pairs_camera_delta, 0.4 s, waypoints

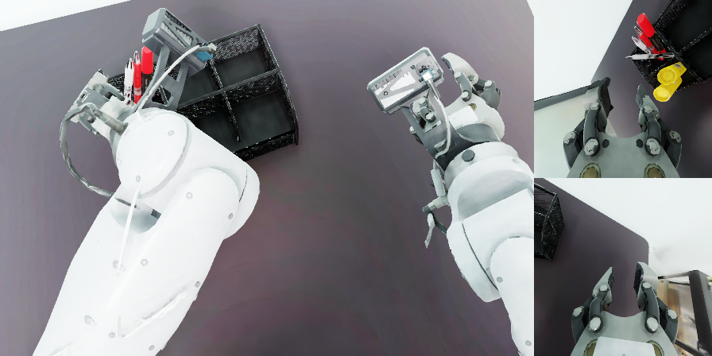R 196 -115 804, -12 -71 70, 78 -50 -37, 36. L -182 -78 793, -48 -32 82, 67 47 58, 41. Camera 914, 0 -29 -96

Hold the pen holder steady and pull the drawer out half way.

R: position x=-42 y=+30 z=+17 rotation rx=+2.5 ry=+6.9 rz=-8.5 grip=-2 | L: position x=-5 y=-4 z=+7 rotation rx=+1.2 ry=+5.7 rz=-9.3 grip=+1
